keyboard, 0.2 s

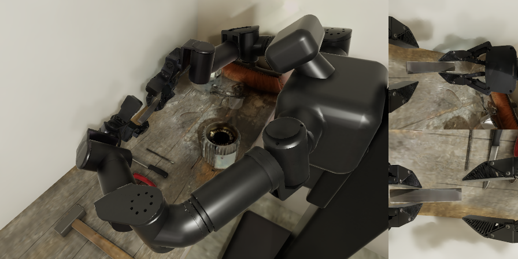R -171 678 786, -42 90 9, -81 -42 40, 27. L -218 665 696, 17 51 84, 80 42 -42, 59. Camera 816, -1 72 69, 100 1 0

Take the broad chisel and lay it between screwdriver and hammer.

R> x27 L> d5 r3 w4 i1
